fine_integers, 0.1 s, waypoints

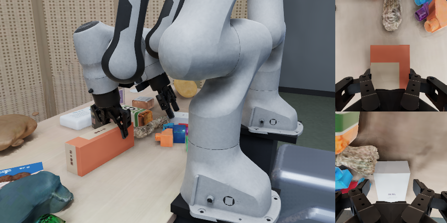R 297 -144 42, -43 -10 -90, 24 -97 0, 76. L 346 147 62, -2 -26 -97, -100 7 0, 51. Camera -192 812 424, 45 -83 -33, -88 -48 0
29716,-14420,4198,29868,3640,-7023,7597,34647,14664,6177,20015,-21496,2598,5075

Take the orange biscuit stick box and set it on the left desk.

28711,-14711,2279,29919,3606,-6684,7563,34709,14645,6177,19973,-21532,2605,5000
